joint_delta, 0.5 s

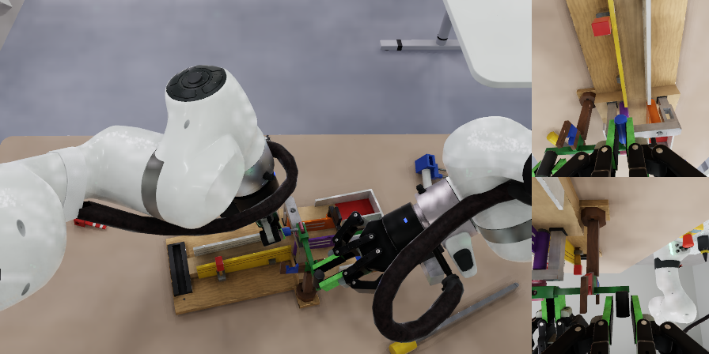R joints 9 -11 15 -144 74 116 56, 348 -49 137, -20 83 -52, -97 -23 1, 24. L joints -9 -2 -29 -125 -15 135 -127, 436 25 124, 6 -27 -96, 98 21 0, 13. Camera -13 47 836, 62 -1 -79, -2 -100 0

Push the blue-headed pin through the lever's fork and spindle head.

R500499499500501497500501 L500506497506504501495487
